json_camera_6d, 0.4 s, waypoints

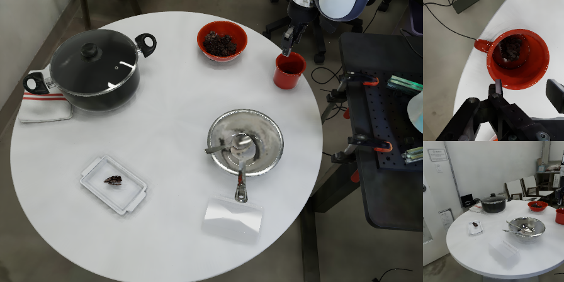R 225 -269 902, -1 46 89, -57 73 -39, 56. Camera 814, 1 -46 -89
{"arm": {"position": [0.225, -0.269, 0.902], "rotation": [0.822, 0.507, -0.257, -0.569, 0.726, -0.386], "gripper": 0.056}}

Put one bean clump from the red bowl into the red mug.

{"arm": {"position": [0.245, -0.300, 0.811], "rotation": [0.828, 0.496, -0.263, -0.561, 0.734, -0.382], "gripper": 0.089}}
